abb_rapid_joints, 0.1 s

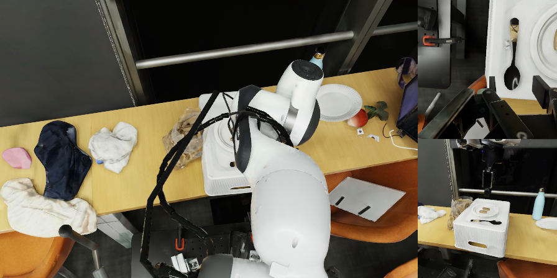R joints 3 -2 -20 -122 5 118 62, 502 -139 326, -2 11 -99, 99 14 0, 48. Camera 82 55 1188, 46 -2 -89, -5 -100 0
MoveAbsJ [3.0,-1.5,-20.4,-122.4,5.1,118.0,61.9], vmax, fine, tool0;
g_MoveTo 47.6;

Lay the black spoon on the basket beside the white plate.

Stop;
